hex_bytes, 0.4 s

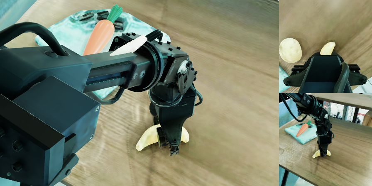R 32 559 310, 2 100 1, 22 1 -97, 22. Camera 575, 0 83 55, 100 0 0

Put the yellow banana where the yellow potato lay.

6B676E6EF7FC7E8812FFF
